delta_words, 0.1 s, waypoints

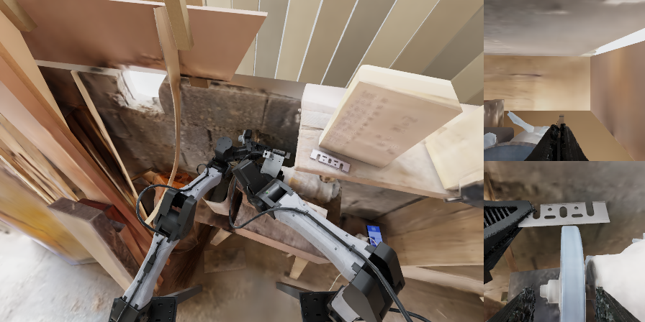R 114 602 315, 35 55 75, 92 -3 -40, 38. L 115 647 431, 98 -5 18, -5 -100 1, 4. Camera 785, 1 87 50, 100 -1 0

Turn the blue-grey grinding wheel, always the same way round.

R right 8 down 6 away 39 tipaway 1 tipright 1 open 1 L right 1 down 1 tipaway 0 close 4
